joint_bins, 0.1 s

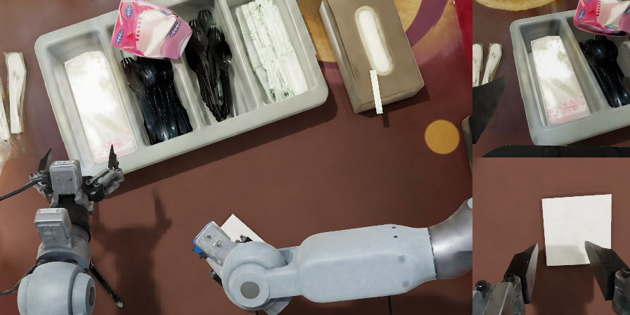R joints -35 62 -62 104 92 -36 64, 206 10 74, 14 11 -98, 60 -80 0, 46. L joints 91 -71 -26 -115 -17 28 -4, 429 214 225, 81 -12 -57, -13 -99 2, 101. Camera 168 2 1349, 17 -3 -99, -20 -98 0

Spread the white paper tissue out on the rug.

127 132 126 121 125 129 125 67 128 128 128 128 128 128 128 255
